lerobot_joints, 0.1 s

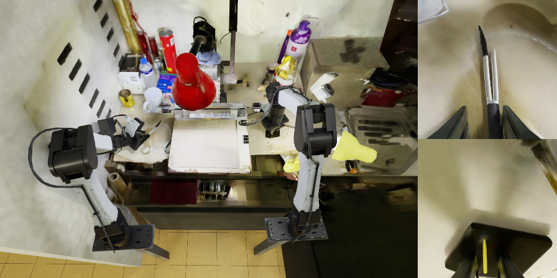R joints 3 125 95 -59 4 -16, 418 -302 19, 1 -7 -100, 33 -94 7, 18. L joints 11 115 52 13 42 37, 436 280 11, 59 -56 -58, -68 -73 2, 28. Camera -137 -5 855, 53 -1 -85, -5 -100 -2
{"right_j1.pos": 2.9, "right_j2.pos": 125.5, "right_j3.pos": 94.9, "right_j4.pos": -58.8, "right_j5.pos": 4.4, "right_j6.pos": -16.3, "right_grip.pos": 19, "left_j1.pos": 10.8, "left_j2.pos": 115.4, "left_j3.pos": 51.7, "left_j4.pos": 12.9, "left_j5.pos": 42.0, "left_j6.pos": 37.3, "left_grip.pos": 29}

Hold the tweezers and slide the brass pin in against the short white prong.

{"right_j1.pos": 2.8, "right_j2.pos": 125.1, "right_j3.pos": 93.4, "right_j4.pos": -57.6, "right_j5.pos": 4.0, "right_j6.pos": -16.4, "right_grip.pos": 18, "left_j1.pos": 10.4, "left_j2.pos": 115.6, "left_j3.pos": 52.1, "left_j4.pos": 11.7, "left_j5.pos": 41.5, "left_j6.pos": 36.9, "left_grip.pos": 29}
